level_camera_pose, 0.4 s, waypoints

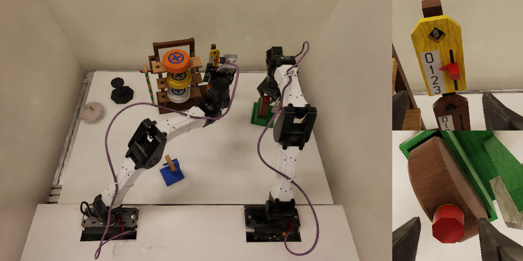R 329 830 659, 27 92 28, 71 0 -70, 45. L 87 677 690, -4 -13 99, 99 11 5, 60. Camera 964, 1 86 50, 100 -1 0
R582708415527592528571500430045 L522669422496487599599511505060

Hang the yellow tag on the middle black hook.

R582705415527592529571501430044 L521669425494486599599509507060
